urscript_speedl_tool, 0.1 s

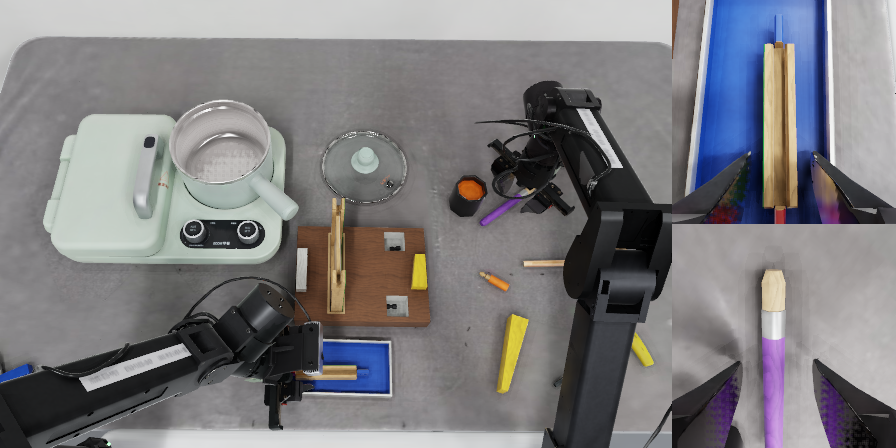R 336 828 454, 1 100 -1, 60 -2 -80, 42. L -23 829 153, 53 85 1, 1 0 -100, 33. Camera 849, 2 90 44, 100 -3 0

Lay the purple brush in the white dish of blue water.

speedl(in_tool([-0.002, 0.002, 0.036, 0.00, 0.00, 0.00]), a=5) # right
rq_move(134) # right
speedl(in_tool([0.000, 0.000, 0.000, 0.00, 0.00, 0.00]), a=5) # left
rq_move(160) # left
